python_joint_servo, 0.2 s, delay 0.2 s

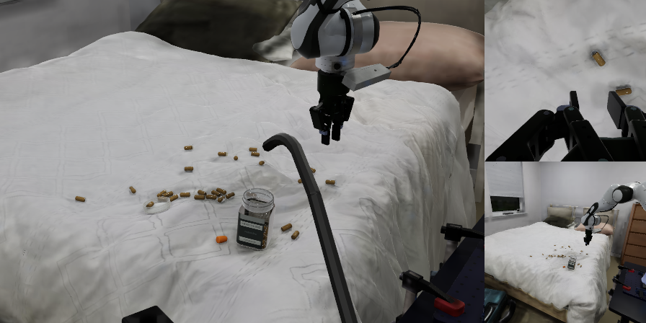R joints -12 43 -21 -97 19 138 -33, 580 -346 133, 0 -2 -100, 19 98 -1, 36. Camera -73 971 687, 52 -76 -39, -82 -57 0
arm.servo_j([-0.217, 0.751, -0.360, -1.695, 0.339, 2.404, -0.571])
arm.gripper.move(0.036)

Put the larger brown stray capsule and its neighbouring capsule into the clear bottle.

arm.servo_j([-0.283, 0.941, -0.333, -1.414, 0.369, 2.309, -0.506])
